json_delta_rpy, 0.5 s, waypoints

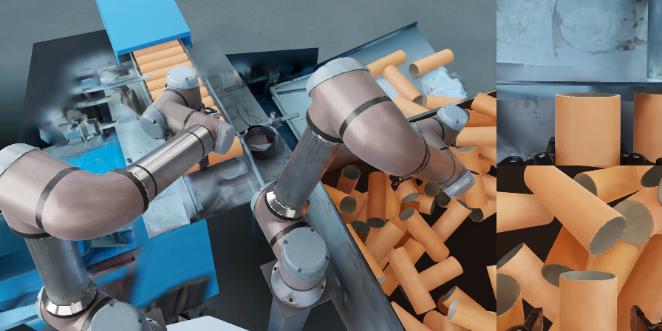R 139 -677 188, -4 17 -98, 11 98 16, 87. L 411 -97 292, -18 0 -98, 98 0 -18, 56. Camera -317 56 1390, 50 -21 -84, -39 -92 0

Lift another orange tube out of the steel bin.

{"right": {"position": {"x": -1.6, "y": 3.7, "z": -16.5}, "rotation": {"roll": 0.2, "pitch": -0.1, "yaw": 0.0}, "grip": 0.43}, "left": {"position": {"x": -5.1, "y": -0.1, "z": -25.1}, "grip": 0.84}}
